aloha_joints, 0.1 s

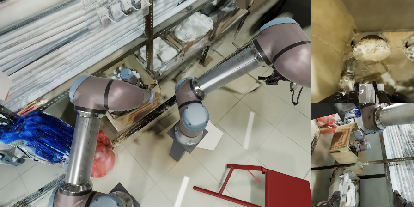R joints -39 -47 73 -39 -66 -76, -82 -737 396, 88 43 -22, 25 -3 97, 87. L joints 32 -27 84 -154 -106 -53, 435 -325 24, -17 -24 -96, 6 97 -25, 24. Camera -88 97 1160, 33 -34 -88, -72 -69 0
[0.565, -0.464, 1.466, -2.680, -1.854, -0.924, 0.28, -0.681, -0.824, 1.273, -0.687, -1.153, -1.323, 1.00]

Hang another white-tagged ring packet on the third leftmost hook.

[0.571, -0.472, 1.484, -2.685, -1.854, -0.918, 0.28, -0.681, -0.824, 1.273, -0.687, -1.153, -1.323, 1.00]
